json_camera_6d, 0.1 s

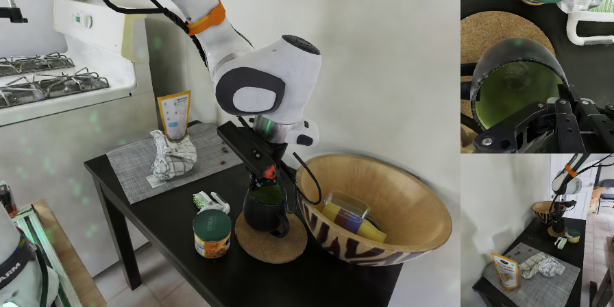R 62 79 627, -16 74 65, -56 -61 56, 6. Camera 513, 5 -84 -54
{"arm": {"position": [0.062, 0.079, 0.627], "rotation": [-0.814, 0.273, -0.513, -0.558, -0.612, 0.560], "gripper": 0.006}}

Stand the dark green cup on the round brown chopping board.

{"arm": {"position": [0.068, 0.081, 0.619], "rotation": [-0.808, 0.286, -0.515, -0.568, -0.613, 0.550], "gripper": 0.000}}
